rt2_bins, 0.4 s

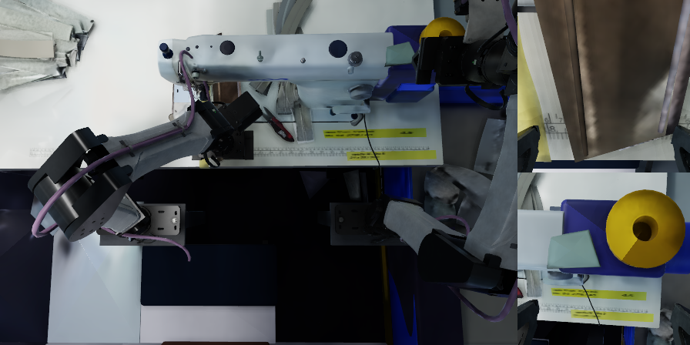R 273 -323 297, 44 3 -90, 2 -100 -3, 90. L 172 78 19, 0 0 -100, 0 -100 0, 90. Camera 23 -21 853, 11 2 -99, 0 -100 -2

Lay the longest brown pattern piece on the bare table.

0 128 128 128 128 128 128 0 128 128 128 128 127 127 0
